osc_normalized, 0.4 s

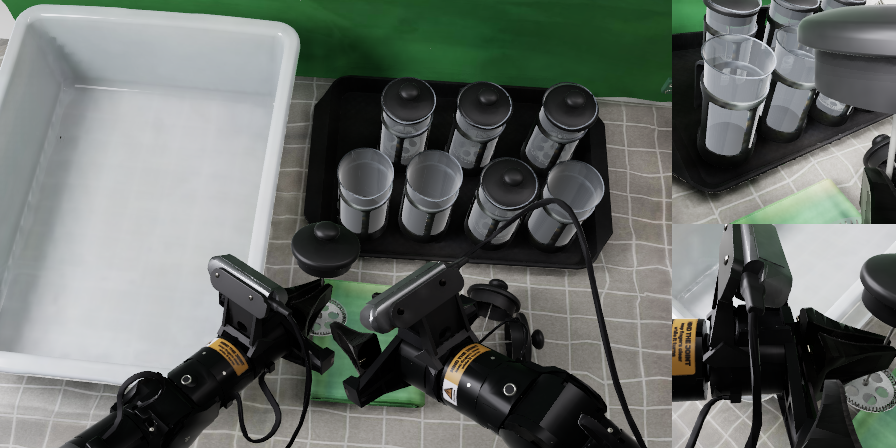R 239 13 309, 50 64 -59, 67 -71 -21, 46. L 297 63 213, 72 -58 -38, -53 -82 23, 4. Camera 14 21 1014, 42 3 -91, 8 -100 0

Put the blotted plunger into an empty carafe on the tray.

[0.003, -0.001, -0.005, 0.000, -0.003, -0.003, 0.07, -0.180, -0.036, -0.025, -0.056, -0.105, -0.105, 1.00]
